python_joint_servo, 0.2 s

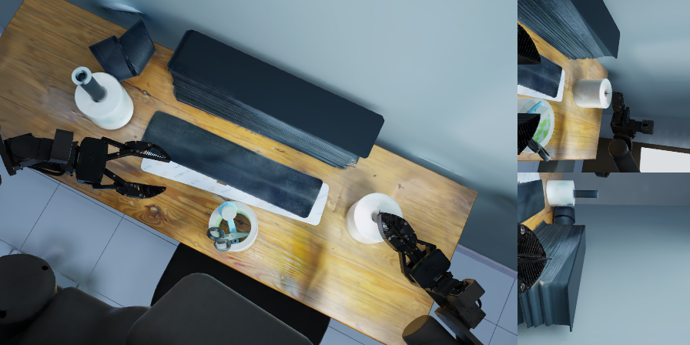R joints 0 -19 3 -56 -35 -39 84, 364 -180 142, 40 91 14, 92 -40 0, 0. L joints 120 83 60 -107 43 -46 -28, 238 250 217, 32 -89 -34, -94 -34 0, 50. Camera 161 6 1133, 17 9 -98, 44 -90 0
right.servo_j([0.006, -0.337, 0.050, -0.970, -0.613, -0.688, 1.467])
right.gripper.move(0.000)
left.servo_j([2.099, 1.455, 1.045, -1.861, 0.757, -0.810, -0.497])
left.gripper.move(0.050)

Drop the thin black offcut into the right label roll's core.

right.servo_j([-0.014, -0.328, 0.049, -0.927, -0.614, -0.706, 1.485])
